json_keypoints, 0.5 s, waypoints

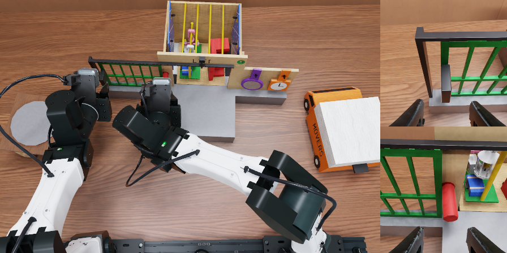R 379 96 145, 89 -5 -45, -5 -100 2, 39. L 396 256 160, 88 -9 -46, -10 -99 1, 37. Camera 32 31 893, 33 0 -94, -2 -100 0
{"right": {"points": [272.6, 102.5, 199.4, 380.8, 125.5, 144.5, 378.0, 66.9, 145.6]}, "left": {"points": [290.2, 267.6, 215.3, 393.3, 228.3, 160.2, 399.0, 284.6, 159.8]}}

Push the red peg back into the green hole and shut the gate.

{"right": {"points": [281.2, 103.6, 195.6, 390.5, 126.3, 142.3, 386.7, 66.4, 142.8]}, "left": {"points": [303.1, 266.1, 204.4, 407.0, 231.0, 148.4, 410.5, 286.3, 147.8]}}
